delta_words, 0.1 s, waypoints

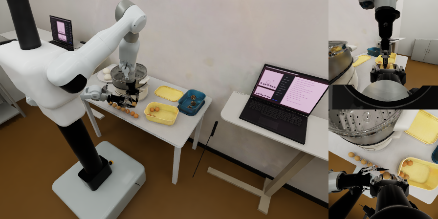R -218 791 932, 0 100 0, 100 0 -5, 35. L -215 796 925, 95 30 -5, -5 0 -100, 61. Camera 913, 0 68 74, 100 0 0

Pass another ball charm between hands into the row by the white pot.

R right 0 tipaway 0 close 12 L away 2 tipaway 0 open 1
